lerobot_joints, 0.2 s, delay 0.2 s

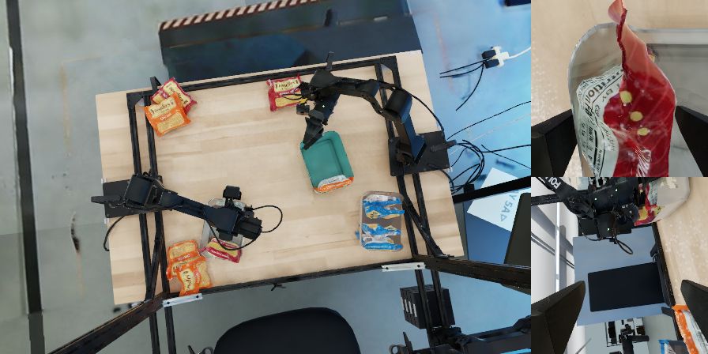R joints -38 120 79 -90 -85 -35, 63 -99 189, -82 57 -6, -2 -13 -99, 80. L joints -25 104 65 -55 -14 -10, -93 175 51, 26 -4 -97, -92 29 -26, 75. Camera -209 74 1448, 15 -2 -99, -15 -99 0
{"right_j1.pos": -38.3, "right_j2.pos": 120.4, "right_j3.pos": 79.1, "right_j4.pos": -90.1, "right_j5.pos": -85.5, "right_j6.pos": -34.8, "right_grip.pos": 100, "left_j1.pos": -25.5, "left_j2.pos": 104.0, "left_j3.pos": 65.4, "left_j4.pos": -55.3, "left_j5.pos": -14.3, "left_j6.pos": -9.9, "left_grip.pos": 94}

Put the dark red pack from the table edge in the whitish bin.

{"right_j1.pos": -38.3, "right_j2.pos": 120.4, "right_j3.pos": 79.1, "right_j4.pos": -90.1, "right_j5.pos": -85.5, "right_j6.pos": -34.8, "right_grip.pos": 100, "left_j1.pos": -22.7, "left_j2.pos": 100.9, "left_j3.pos": 68.1, "left_j4.pos": -59.6, "left_j5.pos": -7.9, "left_j6.pos": -6.7, "left_grip.pos": 98}
